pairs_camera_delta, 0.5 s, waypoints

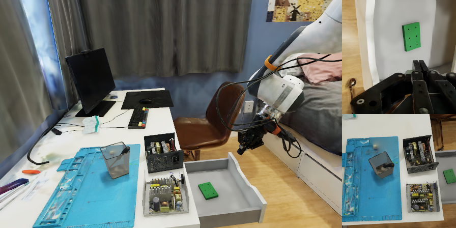R 294 158 814, -48 83 28, -87 -40 -30, 1. Camera 535, -2 -92 -40

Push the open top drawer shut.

position x=+88 y=+54 z=+21 rotation rx=-1.1 ry=-5.0 rz=+13.9 grip=-1
